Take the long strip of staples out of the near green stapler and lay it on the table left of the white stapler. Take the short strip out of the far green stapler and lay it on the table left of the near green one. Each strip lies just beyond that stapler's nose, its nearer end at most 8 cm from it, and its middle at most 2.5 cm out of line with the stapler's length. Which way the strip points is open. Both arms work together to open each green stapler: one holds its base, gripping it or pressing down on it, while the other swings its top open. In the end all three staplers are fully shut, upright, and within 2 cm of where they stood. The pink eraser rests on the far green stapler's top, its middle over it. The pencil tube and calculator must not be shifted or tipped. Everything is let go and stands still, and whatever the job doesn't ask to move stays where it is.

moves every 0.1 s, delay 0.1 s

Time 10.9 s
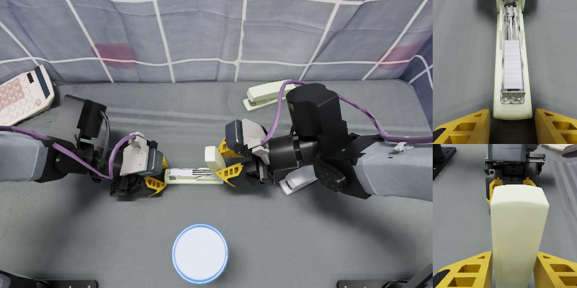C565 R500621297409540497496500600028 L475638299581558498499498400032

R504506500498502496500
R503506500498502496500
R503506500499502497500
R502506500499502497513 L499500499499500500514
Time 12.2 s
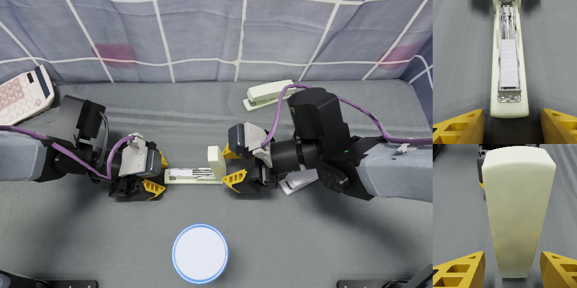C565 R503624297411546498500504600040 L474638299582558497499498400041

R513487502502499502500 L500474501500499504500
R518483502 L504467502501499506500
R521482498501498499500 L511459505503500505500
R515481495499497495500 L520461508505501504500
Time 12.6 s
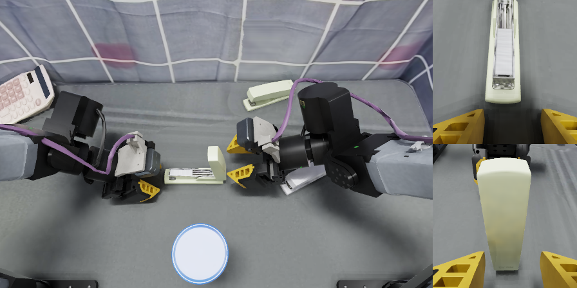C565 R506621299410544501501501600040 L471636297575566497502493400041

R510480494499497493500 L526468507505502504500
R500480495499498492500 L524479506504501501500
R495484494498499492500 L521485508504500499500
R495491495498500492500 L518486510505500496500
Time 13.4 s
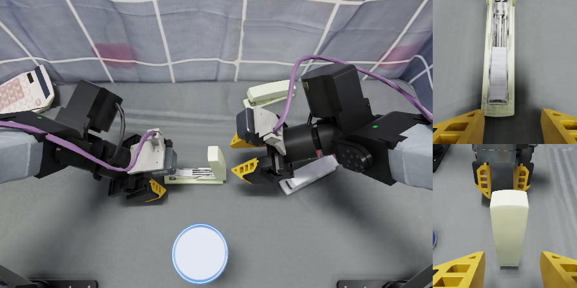C565 R507615298414552498499502600040 L475634296565576495503492400041

R499493500 L518482511507502491500
R499493500 L518482511507502491500
R499494499 L518482511507503491500
R500496499 L517482512507502491500
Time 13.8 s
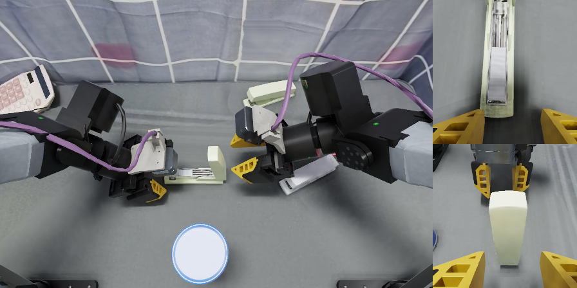C565 R507614298415553498499502600040 L475634296565576495503492400041

L514483512506502491500
L511486509505502493500
L507491505504501495500
L503495502502501498500
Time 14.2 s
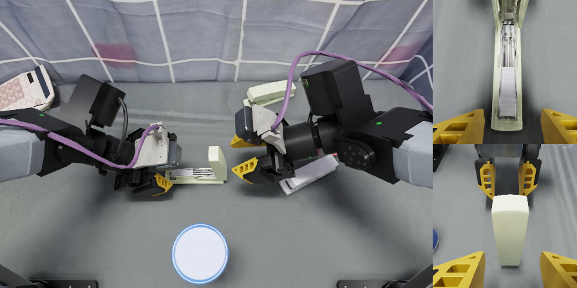C565 R507614298416554498500503600040 L479631299569572497501495400041

L501497500
hold
hold
hold
R500499500501500501469 L500500500500500500474
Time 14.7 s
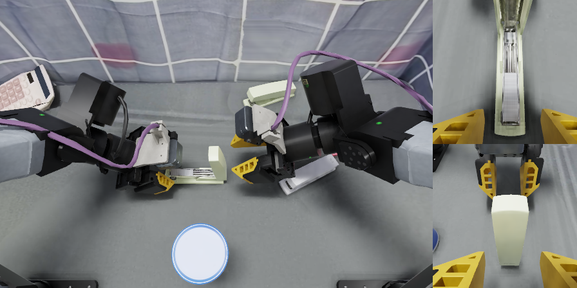C565 R507614298416554498500503600040 L479630299571571498500497400041

R500500500501500501469 L501501500500501500474
R500500500501500501484 L502504499500501500486
R500500500 L503505499
L503508500
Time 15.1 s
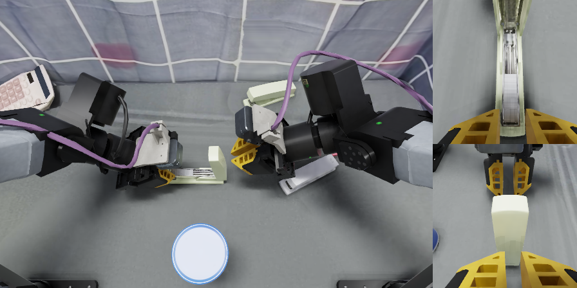C565 R507614298416554498500503600008 L480630299571571498500497400016

L501510500
L500511500
L499513498
L498513497497501502500
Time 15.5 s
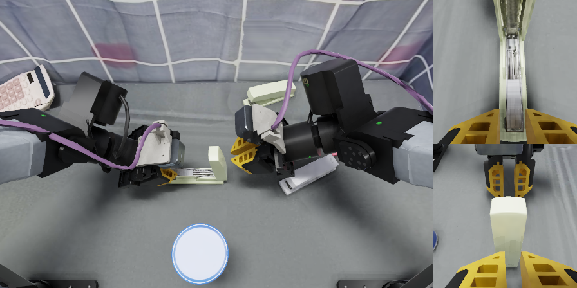C565 R507613298415553499500501600008 L481629300572570499499500400016

R501502499 L498514496497500502500
R501503498 L497514496496500502500
R501503498 L497513496497500502500
R501502498 L497512495497500502500
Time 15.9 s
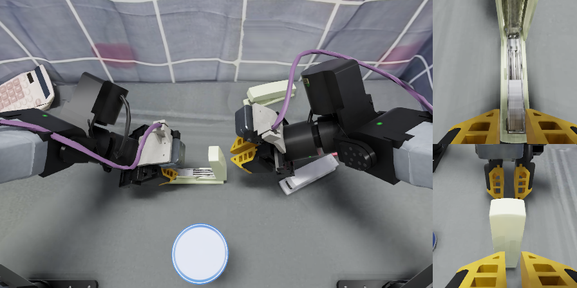C565 R507613298415553499500501600008 L481630300571570498499499400016

L498508496
L498506497
L498506497
L497505497
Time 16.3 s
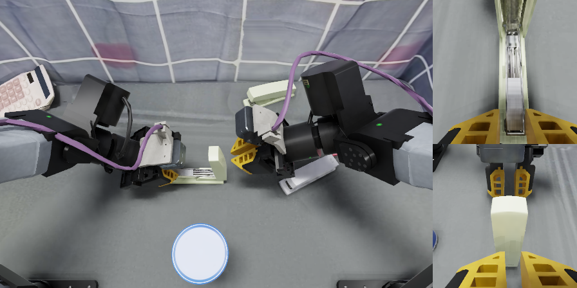C565 R507613298415553499500501600008 L481631300572570498499498400016

L497505497
L497505497
L497505497
L497504497
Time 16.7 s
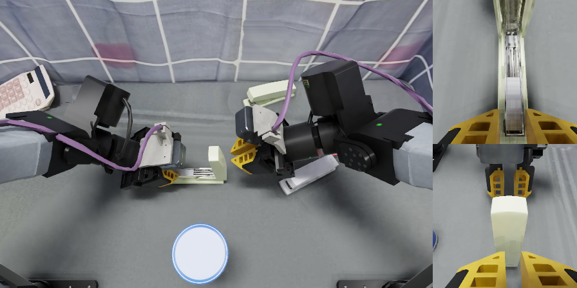C565 R507613298415553499500501600008 L481631300572570498499498400016

L497504498
L497503498
L497503498
L497503498
L498503499
L498503499
L498503499
L498503499499500502492
L498503499499500502492
L498502499499500502495
L498503499
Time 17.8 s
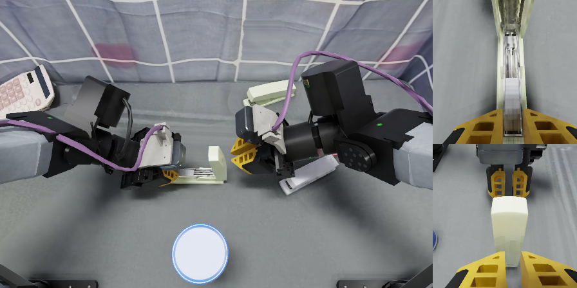C565 R507613298415553499500501600008 L481631299572569498499498400011

L498502499
L498503499499500502504
L498503500
L498503499
L498503499
L498503500
L498503500
L498502500
L498503500
L498503500
L498500500
L498497500
L498491499
L498486500
L498479500
L499472500
